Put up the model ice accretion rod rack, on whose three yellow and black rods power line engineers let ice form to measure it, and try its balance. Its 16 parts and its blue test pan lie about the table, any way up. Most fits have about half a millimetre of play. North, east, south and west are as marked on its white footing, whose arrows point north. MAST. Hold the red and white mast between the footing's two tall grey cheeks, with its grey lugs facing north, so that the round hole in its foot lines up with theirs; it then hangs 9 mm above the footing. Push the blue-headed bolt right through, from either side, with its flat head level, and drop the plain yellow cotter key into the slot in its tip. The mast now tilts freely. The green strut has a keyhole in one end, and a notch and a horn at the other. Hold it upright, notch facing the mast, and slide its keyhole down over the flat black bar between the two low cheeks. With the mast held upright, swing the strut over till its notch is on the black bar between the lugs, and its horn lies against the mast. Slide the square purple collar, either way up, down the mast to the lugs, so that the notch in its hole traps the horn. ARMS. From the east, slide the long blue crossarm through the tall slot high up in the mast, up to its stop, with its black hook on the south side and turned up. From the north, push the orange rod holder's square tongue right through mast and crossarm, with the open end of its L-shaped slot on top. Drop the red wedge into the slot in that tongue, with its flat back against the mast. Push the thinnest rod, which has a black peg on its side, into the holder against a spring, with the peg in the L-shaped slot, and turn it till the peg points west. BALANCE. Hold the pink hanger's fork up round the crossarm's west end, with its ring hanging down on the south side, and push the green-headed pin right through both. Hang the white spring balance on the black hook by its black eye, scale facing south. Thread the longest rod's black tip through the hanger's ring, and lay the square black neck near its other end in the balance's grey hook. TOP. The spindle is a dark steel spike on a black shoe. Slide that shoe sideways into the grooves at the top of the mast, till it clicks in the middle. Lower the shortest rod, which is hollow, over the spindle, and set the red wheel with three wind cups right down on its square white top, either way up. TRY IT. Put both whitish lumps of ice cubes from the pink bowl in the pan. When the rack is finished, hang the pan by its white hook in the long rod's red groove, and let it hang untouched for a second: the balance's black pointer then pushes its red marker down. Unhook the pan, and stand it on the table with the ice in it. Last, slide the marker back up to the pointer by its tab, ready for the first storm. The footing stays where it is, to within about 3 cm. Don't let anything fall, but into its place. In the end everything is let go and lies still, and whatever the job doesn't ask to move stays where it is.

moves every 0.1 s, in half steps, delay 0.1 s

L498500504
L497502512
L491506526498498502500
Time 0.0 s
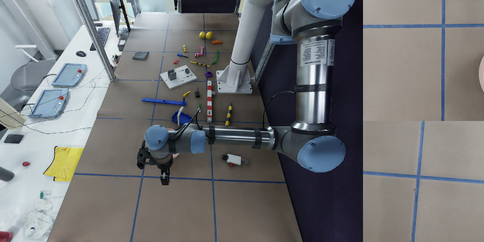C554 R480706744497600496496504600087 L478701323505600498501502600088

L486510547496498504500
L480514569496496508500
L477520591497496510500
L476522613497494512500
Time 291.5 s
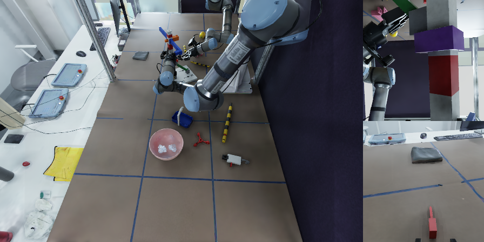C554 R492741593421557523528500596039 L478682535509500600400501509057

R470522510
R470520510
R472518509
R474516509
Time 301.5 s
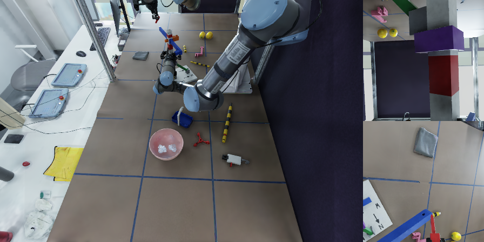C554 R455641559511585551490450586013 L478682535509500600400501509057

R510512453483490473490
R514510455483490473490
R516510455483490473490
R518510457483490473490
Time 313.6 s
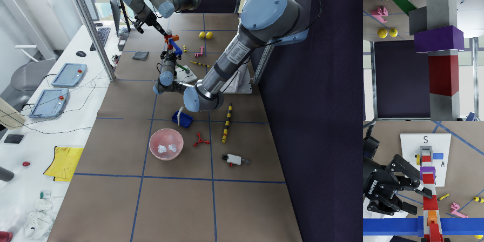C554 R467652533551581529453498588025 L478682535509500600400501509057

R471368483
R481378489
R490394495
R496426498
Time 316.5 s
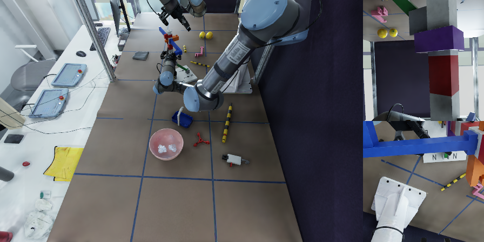C554 R509647535551583521461501592025 L478682535509500600400501509057

R679528595496508496500
R661522594498508496500
R639518587498506496500
R614514574498506496500
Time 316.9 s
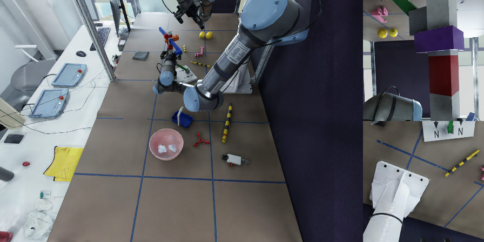C554 R530650545553583518464503593025 L478682535509500600400501509057

R583510556
R556506537
R533504522
R519504513
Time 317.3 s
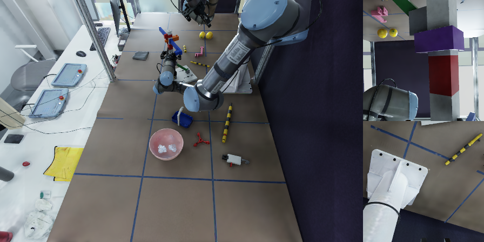C554 R541651553554583516466504594025 L478682535509500600400501509057

R510504505
R506504504
R504502502
hold
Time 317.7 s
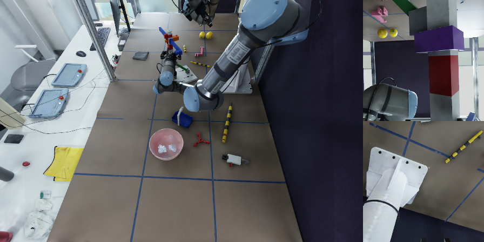C554 R542651554554582516466505594025 L478682535509500600400501509057

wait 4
R498506500
R494522504504502504500
R489548511508504508500
R481582519513506513500
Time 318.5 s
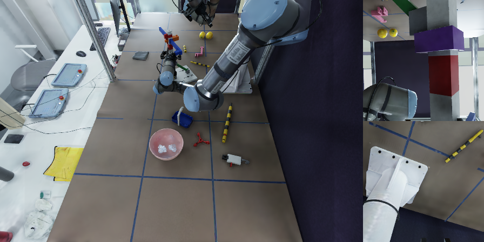C554 R542652554554582516466504594025 L478682535509500600400501509057

R473614527517508519500
R470644536519512527500
R466670544520516533500
R467690550520520539500
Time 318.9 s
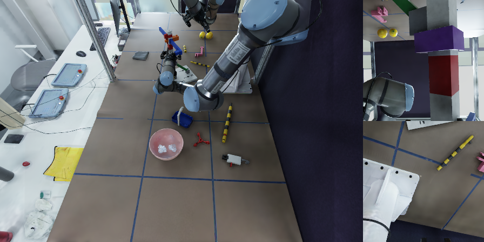C554 R540665557549585520470496595025 L478682535509500600400501509057

R469704554518524545500
R473710557517530549500
R479710561513534553500
R485704563507538554500
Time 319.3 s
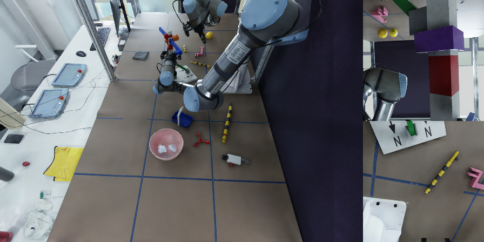C554 R536688563536590523480483597025 L478682535509500600400501509057

R491694563503542554500
R497678562497546554500
R503660560491548553500
R507640558487548549500
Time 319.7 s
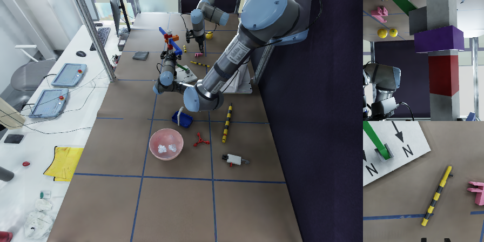C554 R534713571518596521501478598025 L478682535509500600400501509057

R511616556484548545500
R513594551482546539500
R512574545480542535500
R512556539481536529500
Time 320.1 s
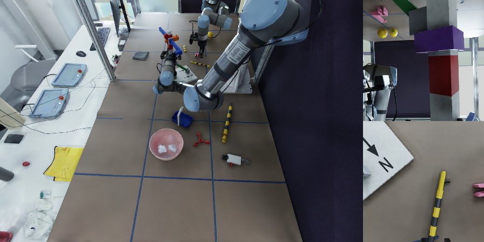C554 R535728578503599514524486596025 L478682535509500600400501509057

R512540529483530523500
R507526522487522517500
R505514512491514511500
R502506506494508506500
